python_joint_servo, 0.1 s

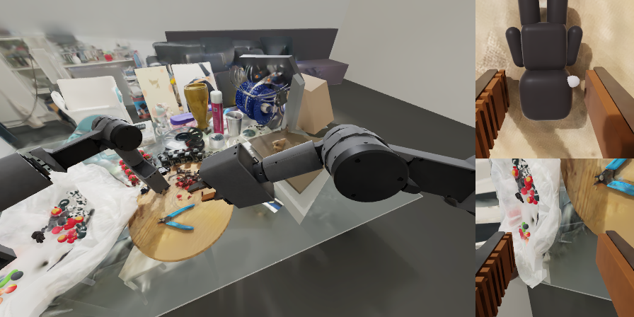R joints 43 80 -82 -67 -38 -112, 517 85 225, 11 82 -56, 1 -56 -83, 36. L joints -35 77 -45 -91 82 5, 669 290 34, 11 -9 -99, -59 -81 0, 31. Base. Camera 297 0 529, 74 0 -67, 1 -100 0
right.servo_j([0.755, 1.395, -1.423, -1.172, -0.665, -1.957])
right.gripper.move(0.036)
left.servo_j([-0.603, 1.338, -0.785, -1.584, 1.430, 0.080])
left.gripper.move(0.031)
base.move(0.000, 0.000, 0.000)

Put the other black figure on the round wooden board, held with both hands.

left.servo_j([-0.614, 1.338, -0.785, -1.590, 1.441, 0.080])
left.gripper.move(0.030)
